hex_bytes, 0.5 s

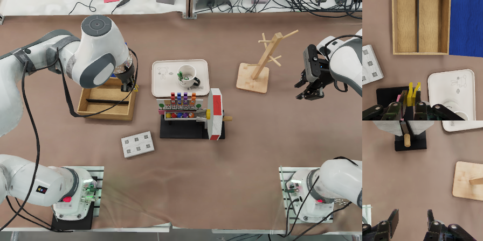R 437 741 370, -22 97 -5, 8 7 99, 45. L -202 754 416, 0 100 9, 4 -9 99, 14. Camera 1046, -1 95 32, 100 1 0

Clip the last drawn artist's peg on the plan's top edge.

8008008008008008007954596F857178F7D87CAFDD
